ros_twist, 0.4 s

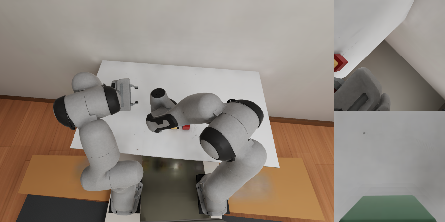R 355 64 83, -4 0 -100, 100 0 -4, 47. L 480 209 176, 0 -100 0, 71 0 70, 77. Camera -134 26 1067, 49 0 -87, 1 -100 1

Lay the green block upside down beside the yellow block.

right_twist: {linear: {x: 0.000, y: -0.001, z: -0.009}, angular: {x: 0.00, y: 0.00, z: 0.01}}
right_gripper: {position: 0.041}
left_twist: {linear: {x: 0.000, y: 0.001, z: -0.002}, angular: {x: 0.00, y: -0.02, z: 0.00}}
left_gripper: {position: 0.078}
